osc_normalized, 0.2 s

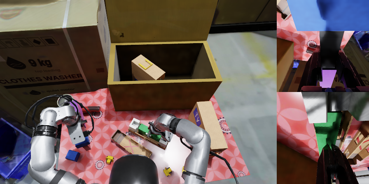R 313 -58 57, 14 24 -96, -88 48 -1, 3. L 290 267 190, 15 6 -99, -37 93 0, 22. Camera 3 0 899, 55 1 -83, 0 -100 0

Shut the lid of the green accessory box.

[0.001, -0.002, -0.023, 0.000, 0.000, 0.000, 0.95, 0.000, 0.000, 0.000, 0.000, 0.000, 0.000, 1.00]
